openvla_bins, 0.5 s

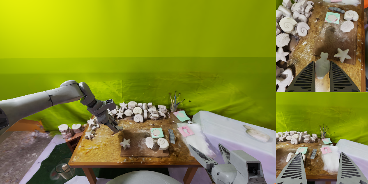R 291 238 483, 1 -14 99, 100 -3 -1, 119. L -144 235 738, 42 72 55, 26 49 -83, 48. Base. Camera 661, -1 -86 -51

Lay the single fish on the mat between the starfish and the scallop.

128 128 128 128 128 128 253 166 135 106 129 127 128 92 128 128 128
